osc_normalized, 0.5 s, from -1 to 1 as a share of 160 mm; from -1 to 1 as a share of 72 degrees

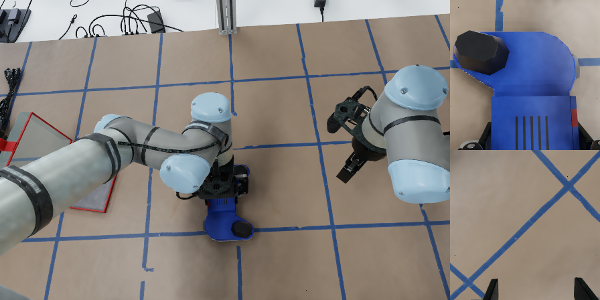R 434 -283 122, 0 0 -100, 71 -71 0, 74. L 388 36 31, -33 1 -94, 0 100 1, 74. Camera 171 -12 823, 42 4 -91, -3 -100 -6

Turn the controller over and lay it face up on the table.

[0.000, 0.000, 0.000, 0.000, 0.000, 0.000, -0.69, 0.002, 0.000, 0.116, 0.000, 0.000, 0.000, 0.21]
